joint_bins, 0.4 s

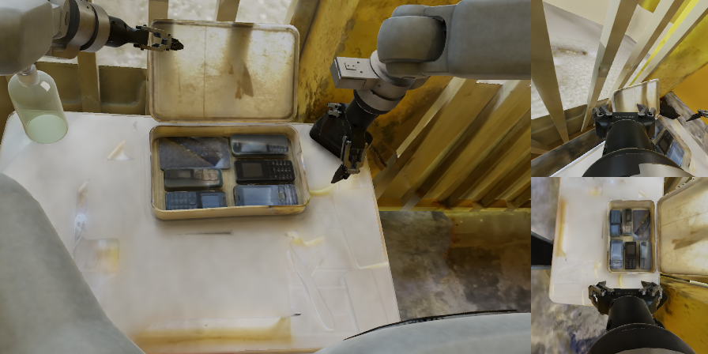R joints -138 -68 69 86 63 -26 -39, 497 -125 107, 0 14 -99, 100 1 0, 102. L joints 157 58 -69 -48 -125 13 37, 737 163 144, 47 -64 -61, -52 -76 39, 84. Camera 5 206 861, 50 -23 -83, -13 -97 19

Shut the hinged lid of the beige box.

139 138 112 140 128 139 132 255 134 135 126 138 126 129 129 212
